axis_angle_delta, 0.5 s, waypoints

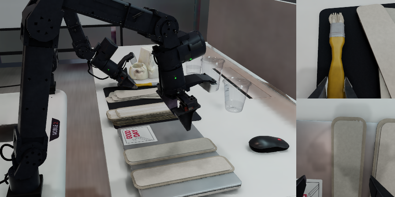R 375 -217 106, 24 2 -97, 9 -100 0, 81. L 338 277 13, 78 -7 -62, -9 -100 0, 22. Camera 143 -899 475, 19 90 -40, 98 -21 0

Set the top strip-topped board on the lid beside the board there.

right position: 0.0 0.0 0.0; gripper: 8.0
left position: -0.1 0.0 -0.3; rotation: -0.10 -0.86 0.49 0.9; gripper: 3.5
